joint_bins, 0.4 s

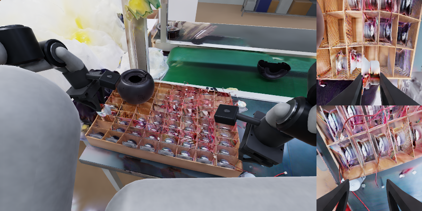R joints -118 68 -118 -138 82 51 1, 253 -157 96, 15 6 -99, 84 -53 9, 49. L joints -40 96 -36 -135 13 12 -73, 398 243 112, -5 -24 -97, -97 23 0, 22. Torso joints 480. Base. Camera 62 60 459, 70 0 -72, -1 -100 -1

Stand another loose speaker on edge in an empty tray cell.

121 134 116 128 160 147 142 143 128 128 128 128 128 128 128 27 128 128 128 128
